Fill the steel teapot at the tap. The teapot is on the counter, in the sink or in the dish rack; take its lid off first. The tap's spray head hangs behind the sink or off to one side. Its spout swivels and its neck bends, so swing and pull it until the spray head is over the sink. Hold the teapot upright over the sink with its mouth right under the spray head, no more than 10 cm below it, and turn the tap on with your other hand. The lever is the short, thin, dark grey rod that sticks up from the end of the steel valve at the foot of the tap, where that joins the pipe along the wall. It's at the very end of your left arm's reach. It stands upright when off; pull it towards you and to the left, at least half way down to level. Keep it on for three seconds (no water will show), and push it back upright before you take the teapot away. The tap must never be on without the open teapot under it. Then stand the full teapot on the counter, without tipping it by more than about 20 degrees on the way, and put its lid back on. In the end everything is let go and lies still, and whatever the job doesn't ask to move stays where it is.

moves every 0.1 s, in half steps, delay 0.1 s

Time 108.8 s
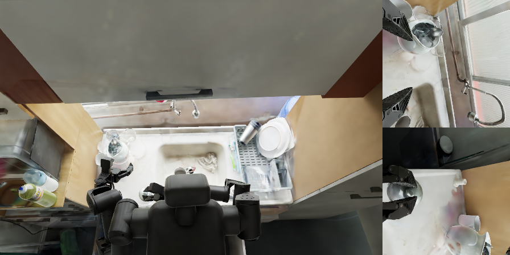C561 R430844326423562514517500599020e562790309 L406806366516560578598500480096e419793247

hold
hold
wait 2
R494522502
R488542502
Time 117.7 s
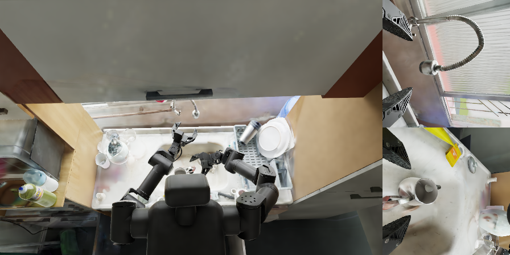C561 R495862368422562488485500599095e588773319 L500815433538519590592505460096e429794300

L515502508e485486528
L511498509
L509498508504500502500
L509500508
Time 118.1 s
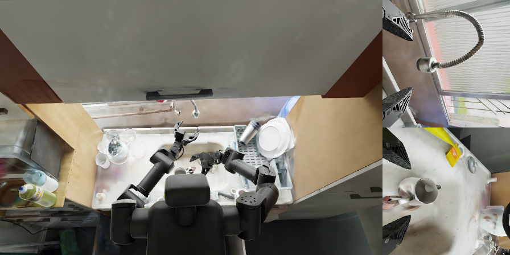C561 R495862368422562488485500599095e588773319 L502815435538518591591506460096e429793304

L511502507e492488522
L508498506e485486523
L504498505
hold
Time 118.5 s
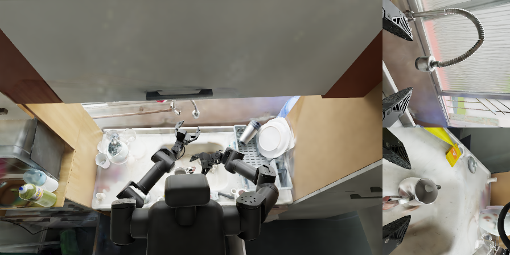C561 R495862368422562488485500599095e587773319 L503815435538518591591506460096e428791307

hold
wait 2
R481516495500496500500 L509502526
R460532492500494500500 L521508553
R447538487500492500500 L528506565
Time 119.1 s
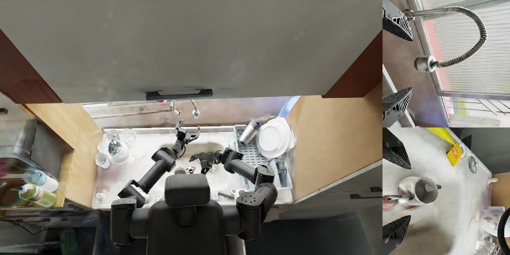C561 R492865368423562487483500598095e584775320 L505817440538518591592506460096e432789311

R449538486500492500500 L527508566
R457534486 L523508562e548454564
R468526487 L519504554e545450559
R478520490 L516502544
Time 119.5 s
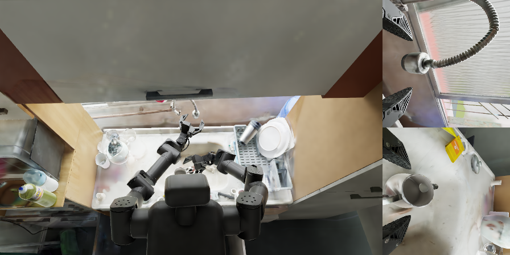C561 R483871366423562484479499598095e574779322 L510819452538518591592506461096e442783321

R479520491 L512500521
R479520491 L502498509502502506500
R481518490
R488512492
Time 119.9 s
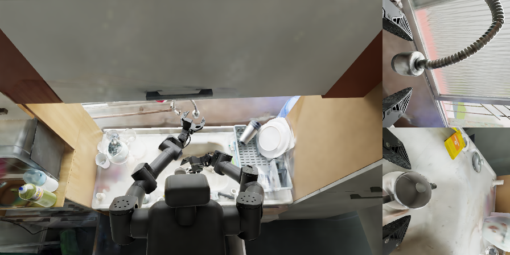C561 R480874365423562484479499598095e569780322 L511819455538518591591506460096e445777326

R491510492
R492510494 Le492492509
R489510493 Le491490511
R489510493
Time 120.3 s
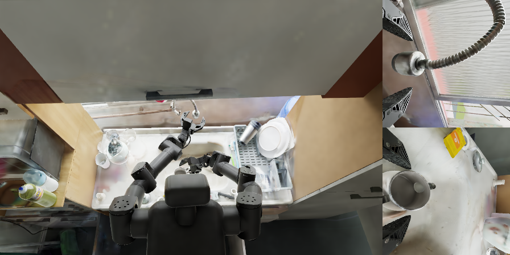C561 R478876365423562484479499598095e566781322 L512819455539518590591507460096e444777327

R491510492
R492512494
R493510495
R496506495
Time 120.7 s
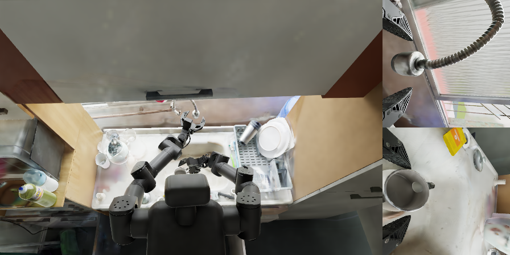C561 R476877365423562484479499598095e564782322 L512819455539518590591506460096e444776328

R499504493
R500502494
R500502494
R503504497
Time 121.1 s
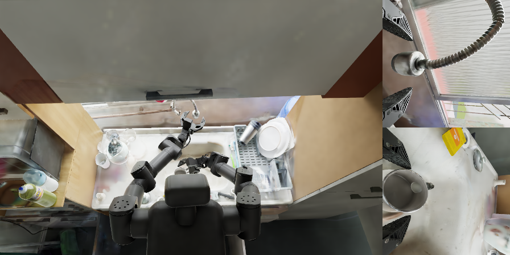C561 R476877364423562484479500598095e563782322 L511819455539518591591507460096e444776328

hold
hold
hold
hold
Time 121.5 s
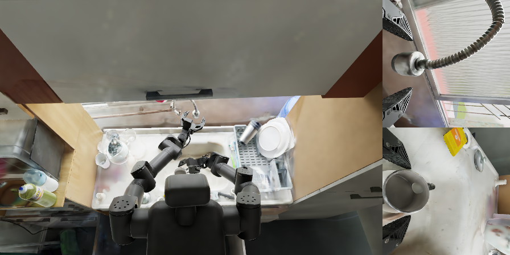C561 R476878364423562484479500598095e564782322 L511819455539518591591507460096e444776328

R498498501500500500460 L500500500500500500460
R500498500500500500460 L500500500500500500460
R500500500500500500460 L500500500500500500460
R501500502500500500460 L500500500500500500460
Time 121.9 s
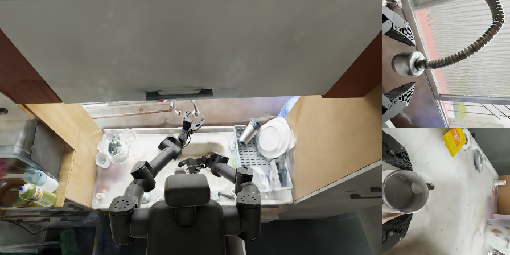C561 R476877364423562484479500598085e564782322 L511819455539518591591507460061e444776328

R501500502500500500460 L500500500500500500460
R500500500500502500460 L500500500500500500460
L502500499500502500460
L502500499500502500460
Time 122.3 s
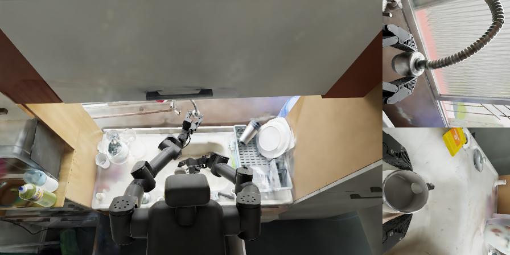C561 R476877364423562484480500598085e564782322 L511819455539518591591507460048e443777327

L502500499500500500460
L481500477499492498490
L460498455499482498490
L461500457500484497490
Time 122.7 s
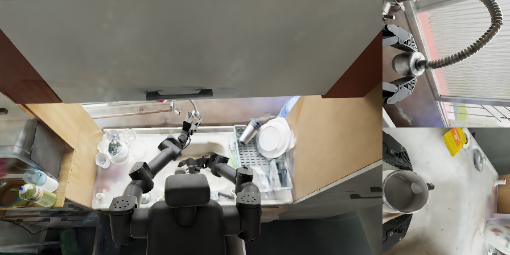C561 R476877364423562484480500598085e564782322 L508818451534518592593506465048e439779325

L455500462502484499490
L441500461500480500490
L446500467500484500490
L440500472499482498490
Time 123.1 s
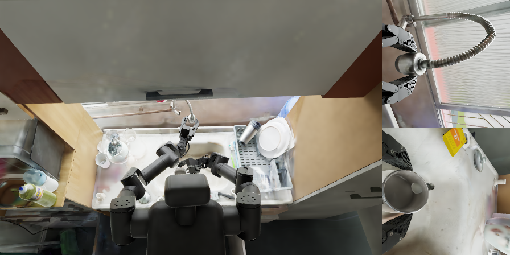C561 R476877364423562484480500598085e564782322 L501818443525517595596506474048e429784319

L427498470499476498490
L446492464486482496490
L473488462474490491490
L496480461471494488490
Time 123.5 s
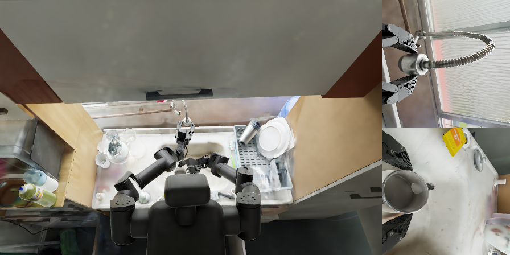C561 R476877364423562484480500598085e564782322 L494817435516527595599500483048e422785315

L506476461470496486490
L509472464471496488490
L509470467471496488490
L510466468473496486490
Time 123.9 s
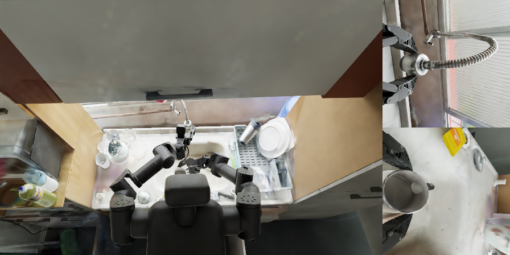C561 R476877364423562484480500598085e564782322 L496814426517547586598488487048e420784316

L513464468473498486490
L512464474474498488490e505484522
L509466482478498490490
L505470488484498493490
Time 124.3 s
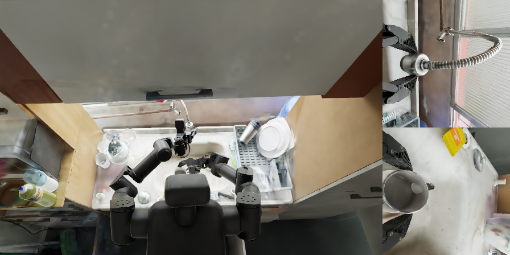C561 R476877364423562484480500598085e564782322 L499809419522562575597477491048e421782319

L502478496493498495490
L502480499495498497490
L502478496492498496490
L503478497493498495490e496484517
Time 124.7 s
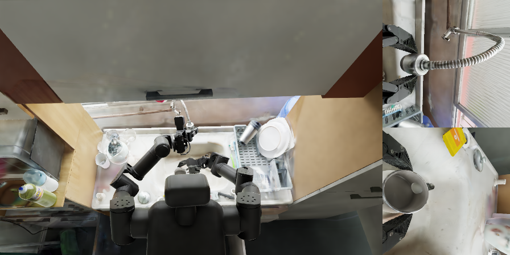C561 R476877364423562484480500598085e564782322 L500806417523567571596474494048e422780321

L502482499495498497490e492484515
L500484500495498497490
L502484499495498497490
L502484499495498497490
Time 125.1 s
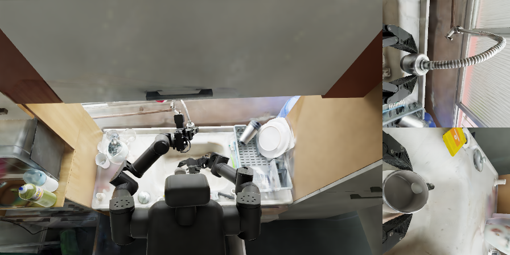C561 R476877364423562484480500598085e564782322 L501804416524570567596471496048e421778323

L500486500
L498488504e489488509
L498490504e489488509
L498492504
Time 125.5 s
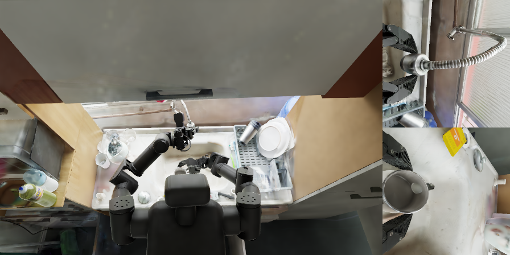C561 R476877364423562484480500598085e564782322 L501803415525571566595470497048e421777324

L498492504
L498492504
L498492504
L498494504
L498494504
L498494504
L498496504
L498496504
L498496504
L498496504
L498496504
L498496504
L498496504
L498496504
L499488496493500495490
L499478490486502493490
L500478487482502491490
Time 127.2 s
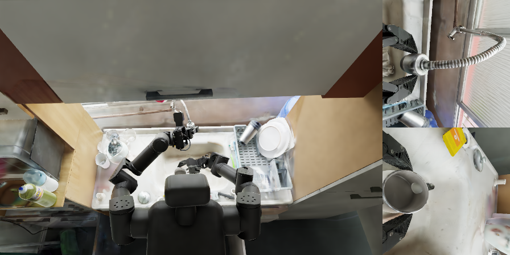C561 R476877364423562484480500598085e564782322 L501801414526573563595468497048e420776325

L503480485482502491490
L502492490491500495490e489482512
Le488488507
L500506497
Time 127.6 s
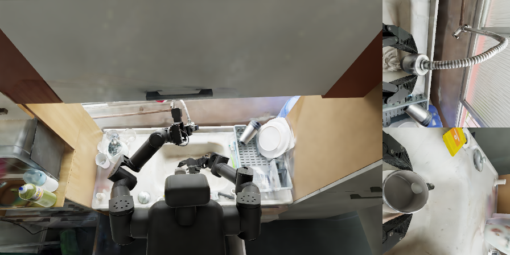C561 R476877364423562484480500598085e564782322 L501798413529576558594465499048e420773328

L500506497
L500506497
L500506497
L500504497
L500504497
L500504497
L502504499
L502504499
L502504499
L502504499
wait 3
L500502497498500501529
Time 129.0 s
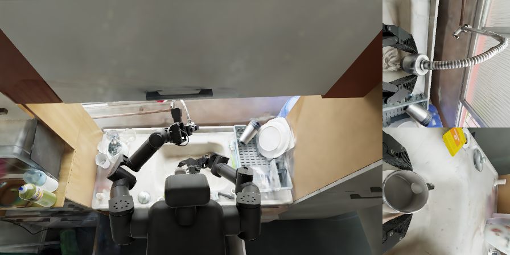C561 R476877364423562484480500598085e564782322 L501798413529576558593465499048e419773328

L499502498498500501529
L499500498500502500526
L502496499500502500513
L500496500
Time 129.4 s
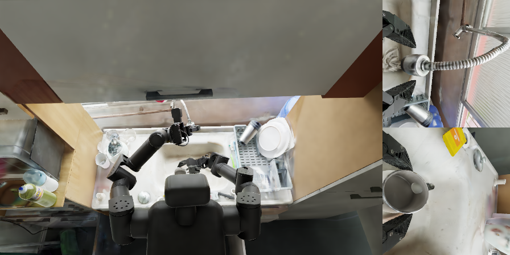C561 R476877364423562484480500598085e564782322 L501799412529577557594465499075e419773328

L501496502
hold
hold
L491476484
L482452466
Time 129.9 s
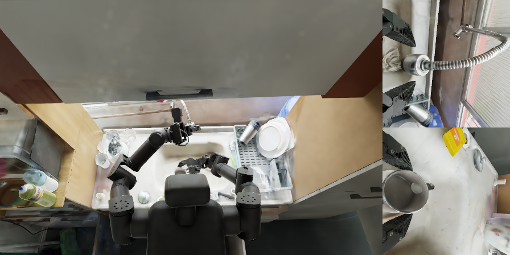C561 R476877364423562484480500598085e564782322 L501797411529577556594465499076e418772328

L484458474
L483468477e466484500
L480466470e456476500
R500474500 L469468479513506510500
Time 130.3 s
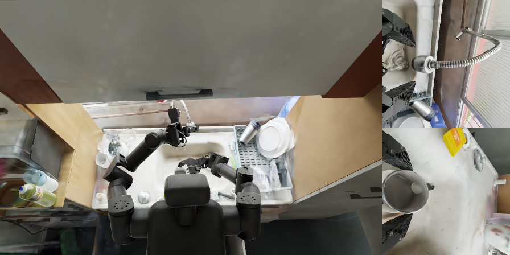C561 R476877364423562484480500598085e567781322 L497788405530577556594465500076e413770327

R500446500 L467476489523514518500
R501422507 L461494494524516522500
R503418513 L457498502525516523500e443466491
R512420521501504502490 L456506503525516523500e440466488
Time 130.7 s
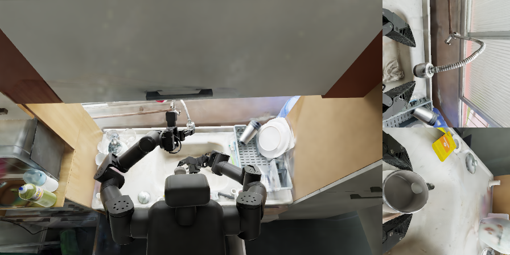C561 R476866363424562484480501598086e576778322 L490786404526571566597479485076e404766326

R519422526501508502490 L453508506525518523500
R515450521504506502490 L473508502514512514500
R521454524504512502490 L473510505513508512500
R532446528501520502490 L471514509516512516500
